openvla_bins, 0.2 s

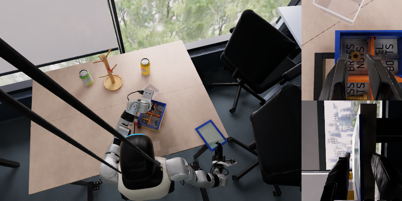R 383 253 1030, 18 -87 46, 2 46 89, 27. L -10 19 1043, 19 -9 98, 95 27 -16, 22. Camera 1041, -2 -46 -89

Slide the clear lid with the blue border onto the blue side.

128 128 129 128 128 128 0 128 128 128 128 128 128 65
